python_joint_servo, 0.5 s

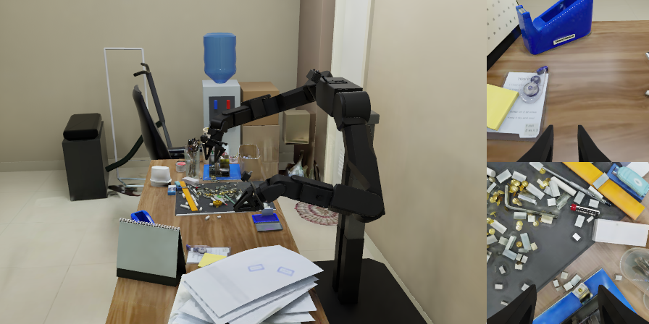R joints -57 44 67 -82 -64 15 64, 516 -215 130, 25 25 -94, 77 -64 4, 50. L joints -2 -34 -6 110 32 14 -42, 434 326 135, 86 -3 -50, -3 -100 1, 20. Camera 533 1733 824, -8 -94 -34, -100 9 0
right.servo_j([-0.992, 0.772, 1.172, -1.429, -1.116, 0.265, 1.118])
right.gripper.move(0.050)
left.servo_j([-0.032, -0.592, -0.113, 1.928, 0.554, 0.245, -0.733])
left.gripper.move(0.020)

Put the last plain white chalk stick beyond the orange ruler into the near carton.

right.servo_j([-1.006, 0.557, 1.159, -1.286, -1.074, -0.015, 1.160])
right.gripper.move(0.051)
